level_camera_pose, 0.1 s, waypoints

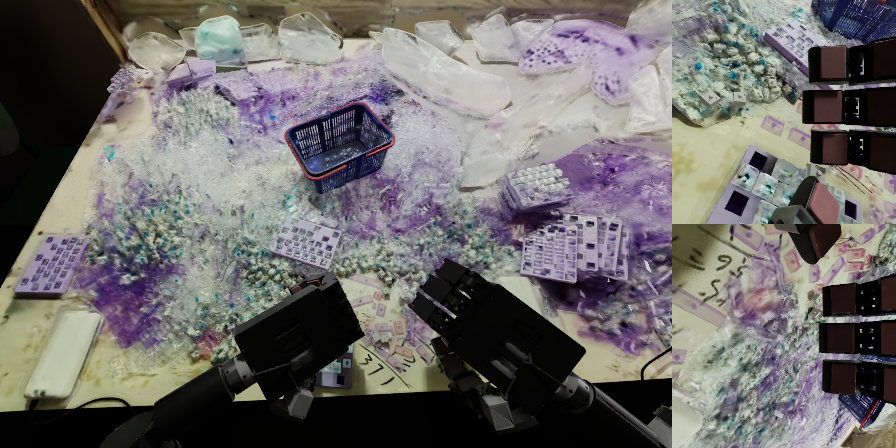R 177 513 118, -85 53 -2, -9 -11 99, 36, tips -23 92 161, -34 129 158, -38 149 132, -36 167 106. L -24 567 124, 65 75 -12, -24 5 -97, 18, tips -18 -100 155, -33 -119 139, -41 -134 111, -39 -153 86. Camera 619, 1 85 53, 100 -2 0
R544628279415553498491489599036t500500500i500500500m500500500r500500500 L494642281565575488476505403018t500500500i500500500m500500500r500500500

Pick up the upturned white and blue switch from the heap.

R544628279415553498491489599035t501500500 L494642281565575487475505403017t500500501i499500500m500499501
